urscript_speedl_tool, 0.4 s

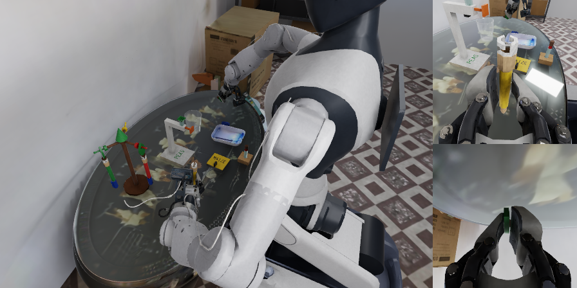R 37 904 1330, -25 92 30, -80 -2 -60, 6. L -81 766 641, 13 4 99, 99 -5 -13, 15. Camera 958, 0 69 72, 100 0 0

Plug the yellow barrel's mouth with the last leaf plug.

speedl(in_tool([0.056, 0.092, -0.092, -0.13, 0.24, 0.31]), a=5) # right
rq_move(255) # right
speedl(in_tool([-0.022, -0.003, 0.140, -0.28, -0.02, 0.00]), a=5) # left
rq_move(255) # left
